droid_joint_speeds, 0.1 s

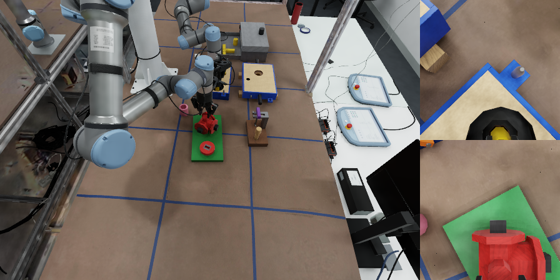R joints 39 -91 122 -84 117 -6, 355 -381 130, 1 0 -100, 92 -39 1, 42. L joints -22 -145 -80 -99 -101 -29, 408 -82 73, 12 -13 -98, -74 -67 0, 23. Camera 421 -1147 986, -3 58 -82, 100 6 1

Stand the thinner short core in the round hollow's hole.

[0.00, 0.00, 0.00, 0.00, 0.00, 0.00, 0.52, 0.00, 0.00, 0.02, -0.02, 0.00, 0.00, 1.00]
